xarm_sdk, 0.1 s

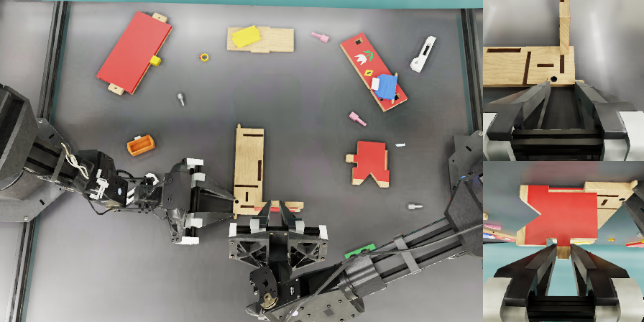R -73 -31 79, 72 -1 -69, 0 100 -2, 13. L -58 55 14, 0 -90 -43, -100 0 0, 25. Camera -173 14 812, 25 2 -97, 3 -100 -1
right.set_servo_cartesian([-73.1, -31.2, 79.0, -178.2, 46.0, -178.5])
right.set_gripper_position(186)
left.set_servo_cartesian([-58.2, 54.7, 13.7, 179.8, -64.6, -89.7])
left.set_gripper_position(347)

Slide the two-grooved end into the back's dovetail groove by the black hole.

right.set_servo_cartesian([-71.8, -21.4, 79.2, -180.4, 45.6, -180.2])
right.set_gripper_position(0)
left.set_gripper_position(340)
